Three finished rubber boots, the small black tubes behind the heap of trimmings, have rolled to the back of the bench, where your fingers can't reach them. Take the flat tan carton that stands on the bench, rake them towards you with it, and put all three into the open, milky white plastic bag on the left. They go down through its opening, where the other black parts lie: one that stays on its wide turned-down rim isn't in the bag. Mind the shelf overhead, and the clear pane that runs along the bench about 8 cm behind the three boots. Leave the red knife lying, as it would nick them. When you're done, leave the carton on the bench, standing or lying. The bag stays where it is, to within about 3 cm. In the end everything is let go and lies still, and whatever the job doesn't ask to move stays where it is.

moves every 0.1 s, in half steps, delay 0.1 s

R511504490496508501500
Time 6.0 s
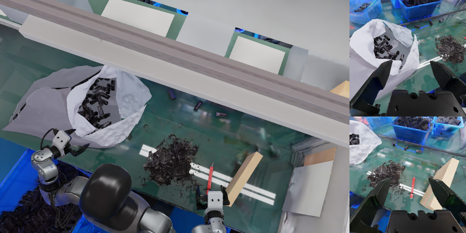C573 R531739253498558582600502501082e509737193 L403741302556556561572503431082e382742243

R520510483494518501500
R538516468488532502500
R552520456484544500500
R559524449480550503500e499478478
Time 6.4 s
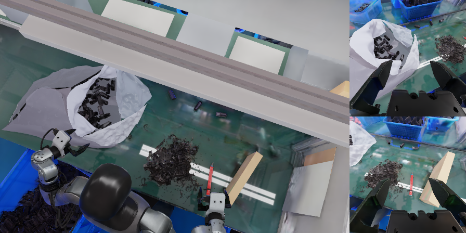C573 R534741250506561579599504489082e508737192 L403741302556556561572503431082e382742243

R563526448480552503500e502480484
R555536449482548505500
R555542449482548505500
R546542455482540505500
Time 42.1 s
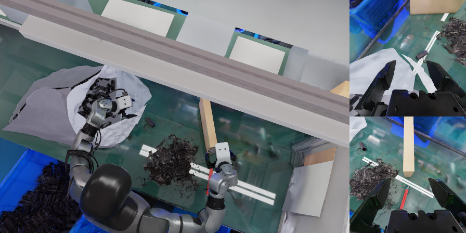C573 R540751288492579561599501512081e529724223 L454765339567572517513512402066e405735288

L544518467510548527500
L542530467508542527500
L542540469508538525500
L529546479504524516500
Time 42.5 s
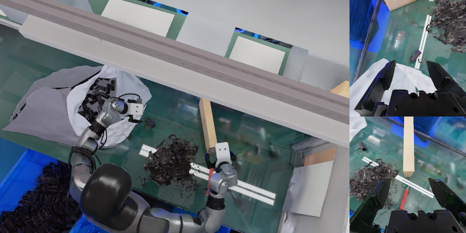C573 R540751288492579561599501512081e529724223 L462769333558581504483517403066e411734291

L517546491503510508500
L506526501
L502510502
hold
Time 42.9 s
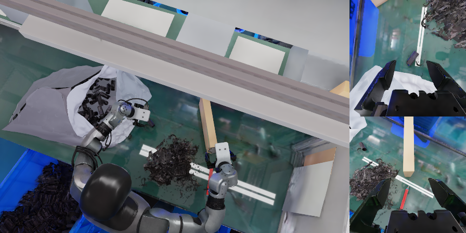C573 R540751288492579561599501512081e529724223 L465776331554584501474517405066e414735291

hold
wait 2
L505520503501494506500
L505544505502490512500
L503574506503486520506
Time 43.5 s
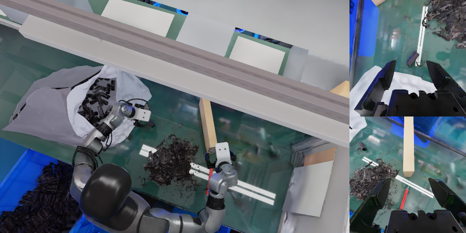C573 R540751288492579561599501512081e529724223 L466778331552585502475517405066e416736290

L501586508505486521506
L499572508504490516500
L495550509503494508500
L495524507503498504483
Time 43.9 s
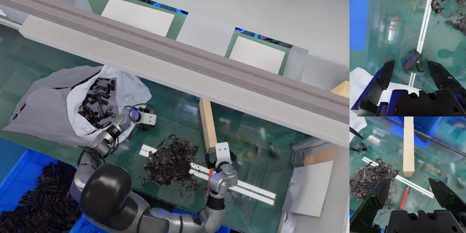C573 R540751288492579561599501512081e529724223 L467791331544590506481516403071e422738289

L501510504502500502483
L503504504502502502474
L504502501500502500482
L502502502500502500474
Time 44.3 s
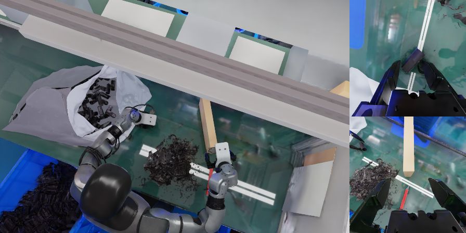C573 R540751288492579561599501512081e529724223 L467794332543590507482517403043e424738289

L504502501500502500482
L502502502500500500477
L502500500500500500484
L502500500502500500488
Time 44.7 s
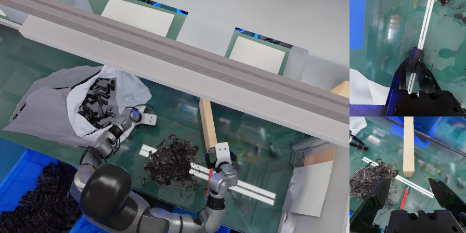C573 R540751288492579561599501512081e529724223 L467795332543590507481516403019e425738289

L500500500502500500488
L500500500500502502488
hold
hold
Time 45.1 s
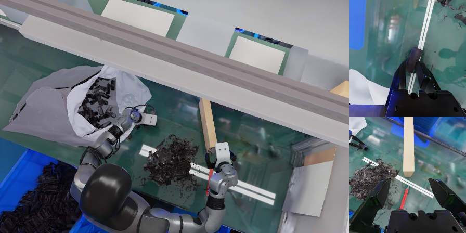C573 R540751288492579561599501512081e529724223 L467795332543590507481517403019e425738289

hold
hold
L504478499499494496490
L506456499497486490490
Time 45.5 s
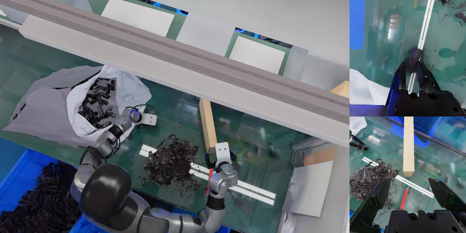C573 R540751288492579561599501512081e529724223 L467794332543590507481517403019e425738289

L510422500493474483490
L510400500491464477490
L490398512491460469490
L467408521490460463490
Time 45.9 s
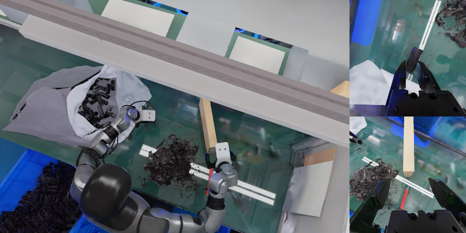C573 R540751288492579561599501512081e529724223 L467782332549587512497515401019e419738289

L439422537494460458490
L426430547495462456490
L415436553498460458490
L411438554500458458490
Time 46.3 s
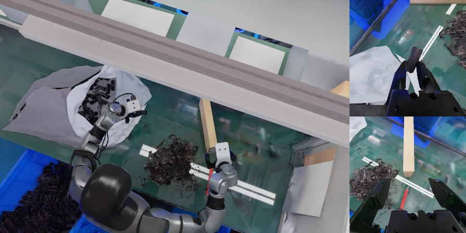C573 R540751288492579561599501512081e529724223 L456770339562575522524508403019e409738287

L403454543498452470490
L400468533497448480490
L402482519497446494490
L404492510496444501490
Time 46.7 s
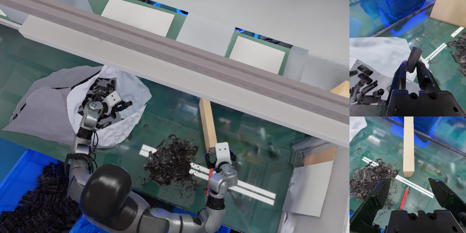C573 R540751288492579561599501512081e529724223 L439765345564566539551500414019e402739284

L404498506493444507490
L402500507493444509490
L407522502488448514490
L411542499484452517490
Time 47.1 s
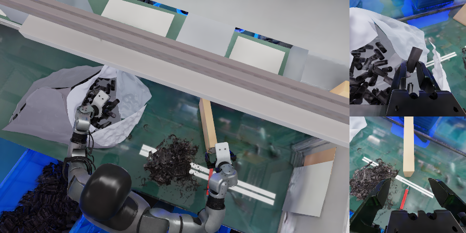C573 R540751288492579561599501512081e529724223 L424765346547571553576499435018e399741281

L439574495480470517490
L460598492476486518490
L479584493484496513490
L487560496493498507490
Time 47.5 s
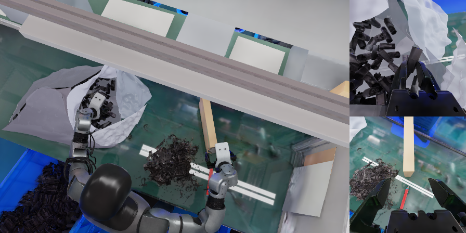C573 R540751288492579561599501512081e529724223 L415778346532580551585499448018e400742280

L492526499
L490512500
L490504500
L490504498
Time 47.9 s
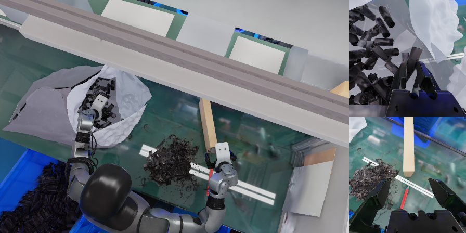C573 R540751288492579561599501512081e529724223 L415783346531581550585499448018e401743280

L491502497
L491502497
L491502497
L491502497
L491504497
L491502497
L494502499
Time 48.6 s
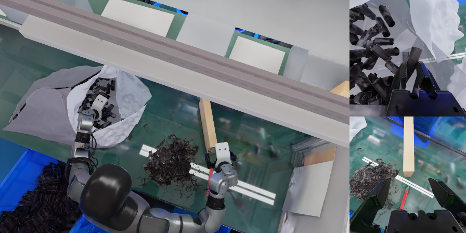C573 R540751288492579561599501512081e529724223 L415783345530581550585500448018e401743280

L494502499
L494502499
L494502499
L494502499
L494502499
L494502499
L494502499
L494502499
L494502499
L496500499
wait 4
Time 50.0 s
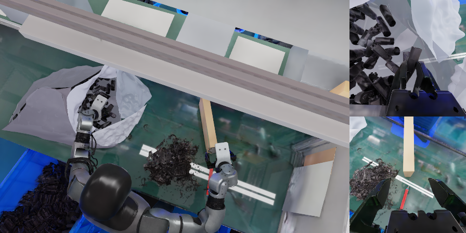C573 R540751288492579561599501512081e529724223 L415783345530581550586500448018e401743280

hold
hold
hold
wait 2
L500500502500502500517
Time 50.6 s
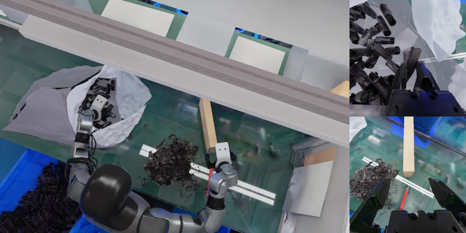C573 R540751288492579561599501512081e529724223 L414783345530582550586500449017e401743280

L500500502500500500517
L500500500500500500512
L504498501
L504498501
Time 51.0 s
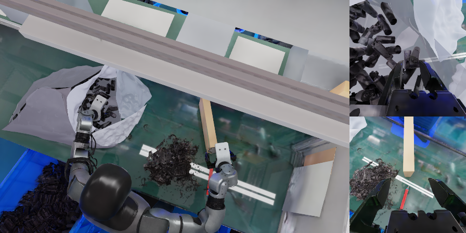C573 R540751288492579561599501512081e529724223 L414783345529582549586500449033e401743280

L504498501
L504498501
L507478503506502497500
L507458505509502495500
L507424505515502492505
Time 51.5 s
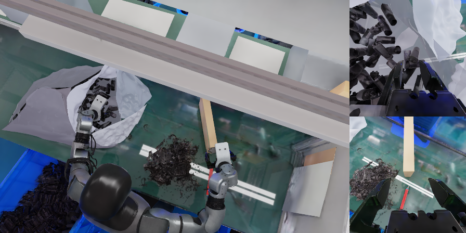C573 R540751288492579561599501512081e529724223 L414782345529581550586501449033e400743279

L511400504520502487505
L513388490526506482515
L512386474529508479513
L510404470528508482518
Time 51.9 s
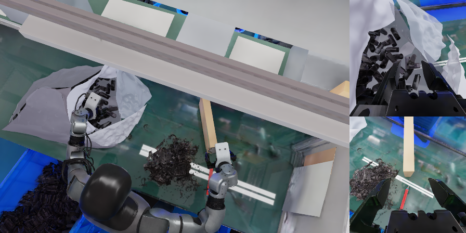C573 R540751288492579561599501512081e529724223 L414766344534573559585502448047e397742278

L508422473524508482513
L506454485514506488506
L503476493507504493500
L502492500
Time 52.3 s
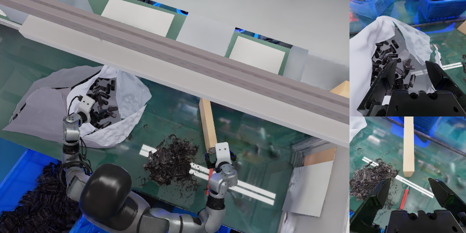C573 R540751288492579561599501512081e529724223 L415754340542562566584501445061e394743274

hold
hold
hold
hold
hold
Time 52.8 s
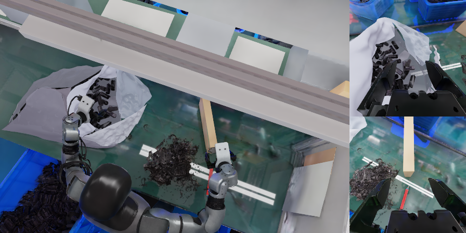C573 R540751288492579561599501512081e529724223 L415754340543561566583501445061e393743274

hold
hold
hold
hold
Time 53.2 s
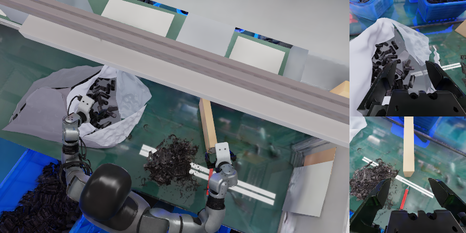C573 R540751288492579561599501512081e529724223 L415754340543561566583501444061e393743274

hold
hold
hold
hold
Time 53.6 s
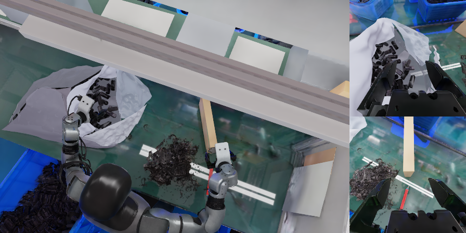C573 R540751288492579561599501512081e529724223 L415754340543561566583501444061e393743274

done
